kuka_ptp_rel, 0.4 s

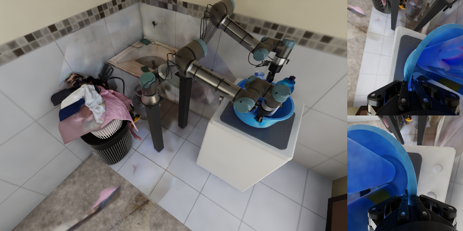R joints 275 -66 84 -112 -103 -16, -654 -357 181, -8 21 -97, 33 -92 -22, 7. L joints 274 -47 52 -90 -75 -16, -742 -28 186, 10 -26 -96, 32 -91 28, 9. Camera -784 774 1001, 42 -44 -79, -72 -69 0

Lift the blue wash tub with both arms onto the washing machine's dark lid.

R: PTP_REL {A1 0.21, A2 0.42, A3 -0.32, A4 -0.06, A5 -0.01, A6 0.22}
R: GRIP(0.3)
L: PTP_REL {A1 0.19, A2 0.49, A3 -0.54, A4 0.00, A5 0.01, A6 0.20}
L: GRIP(0.3)
